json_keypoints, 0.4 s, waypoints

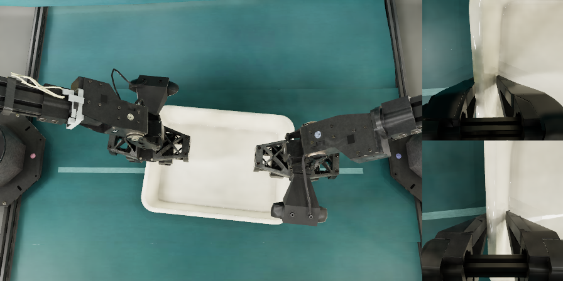R -31 -145 33, -1 2 -100, 10 99 1, 17. L 2 124 27, -1 1 -100, -10 -99 -1, 19. Camera -186 -4 787, 28 1 -96, 0 -100 -2
{"right": {"points": [-29.7, -147.3, 153.1, -32.8, -163.8, 32.8, -29.0, -127.0, 33.4]}, "left": {"points": [2.8, 122.8, 147.1, -0.3, 104.2, 27.0, 3.7, 143.2, 27.2]}}

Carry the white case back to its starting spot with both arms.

{"right": {"points": [-26.5, -148.4, 139.4, -28.8, -157.5, 19.4, -26.6, -137.7, 19.5]}, "left": {"points": [5.3, 124.0, 134.2, 4.5, 114.7, 14.2, 6.5, 134.6, 14.3]}}
